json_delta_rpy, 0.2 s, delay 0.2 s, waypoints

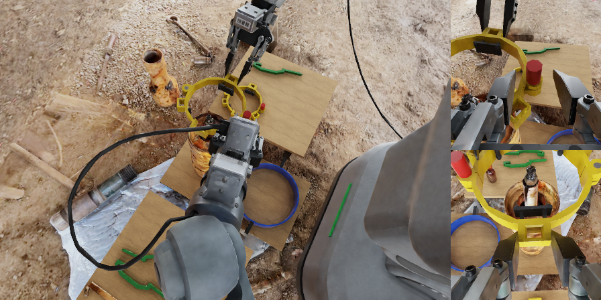R 414 -84 451, 6 67 -74, 100 1 9, 30. L 337 4 468, 21 -87 -45, -98 -21 -6, 36. Camera 255 238 917, 18 -32 -93, -87 -49 0

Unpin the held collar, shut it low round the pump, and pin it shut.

{"right": {"position": {"x": 0.4, "y": -0.4, "z": 0.8}, "rotation": {"roll": 0.0, "pitch": 0.1, "yaw": 0.0}, "grip": 0.00}, "left": {"position": {"x": 3.5, "y": -10.9, "z": -4.6}, "rotation": {"roll": 0.2, "pitch": -0.1, "yaw": 0.3}, "grip": 0.00}}
